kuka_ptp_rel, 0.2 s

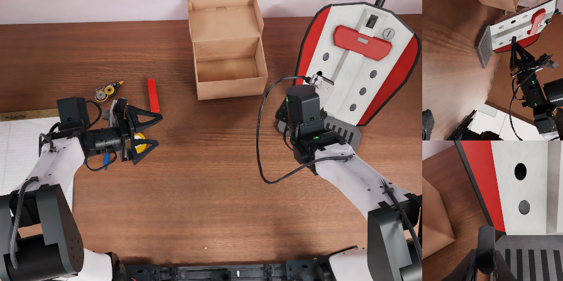R joints 15 89 46 1 22 35, 411 -203 127, 76 -17 -62, -39 -89 -23, 13. L joints 10 95 51 -27 71 -33, 327 146 153, 27 -92 -30, 31 -21 93, 93. Camera 18 25 913, 35 -1 -94, -3 -100 0

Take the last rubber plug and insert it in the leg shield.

R: PTP_REL {A1 -0.88, A2 2.91, A3 0.41, A4 3.02, A5 2.94, A6 -3.46}
R: GRIP(0.0)
L: GRIP(93.2)
